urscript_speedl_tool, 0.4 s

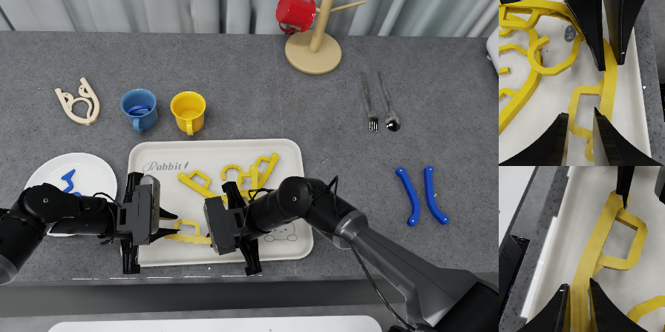R -23 687 199, -62 78 -8, -29 -14 95, 13. L -108 651 213, 68 70 19, 4 22 -98, 19. Camera 745, 5 89 46, 100 -6 0

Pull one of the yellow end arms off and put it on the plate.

speedl(in_tool([-0.004, -0.004, -0.008, 0.06, 0.01, -0.10]), a=5) # right
rq_move(255) # right
speedl(in_tool([-0.001, 0.004, 0.022, -0.08, -0.01, -0.01]), a=5) # left
rq_move(202) # left
